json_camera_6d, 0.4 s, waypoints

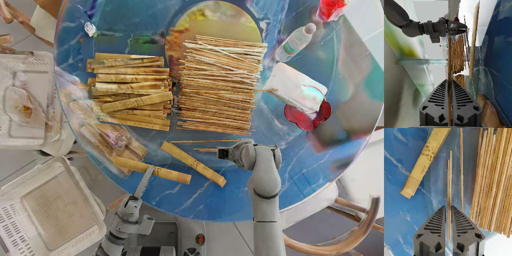R 172 94 961, -1 5 100, 3 -100 5, 18. L -145 148 860, 44 -89 6, -1 6 100, 11. Camera 1007, 1 -6 -100
{"right": {"position": [0.172, 0.094, 0.961], "rotation": [-1.000, -0.026, -0.009, 0.025, -0.998, 0.054], "gripper": 0.018}, "left": {"position": [-0.145, 0.148, 0.860], "rotation": [0.896, 0.443, -0.014, -0.015, 0.062, 0.998], "gripper": 0.011}}

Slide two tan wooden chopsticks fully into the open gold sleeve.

{"right": {"position": [0.172, 0.092, 0.960], "rotation": [-1.000, -0.025, -0.009, 0.025, -0.998, 0.050], "gripper": 0.014}, "left": {"position": [-0.145, 0.148, 0.859], "rotation": [0.896, 0.443, -0.014, -0.015, 0.062, 0.998], "gripper": 0.006}}
